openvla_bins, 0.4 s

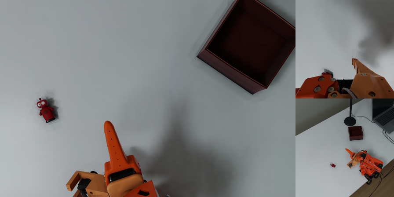R -46 82 429, -24 -46 85, 18 84 51, 116. Camera 477, 3 -3 -100

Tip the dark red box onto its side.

141 122 119 124 123 160 140
